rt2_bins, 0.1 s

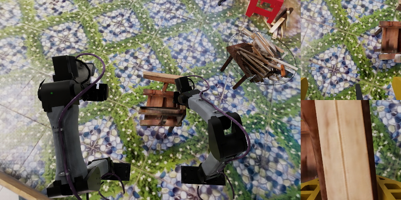R 388 -131 464, 40 -7 -91, -12 -99 2, 43. L 284 275 736, 48 1 -88, -1 -100 -2, 93. Camera -9 40 1336, 40 0 -92, 4 -100 2

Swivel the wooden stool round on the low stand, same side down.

0 128 128 128 128 128 128 255 128 128 128 128 128 128 0
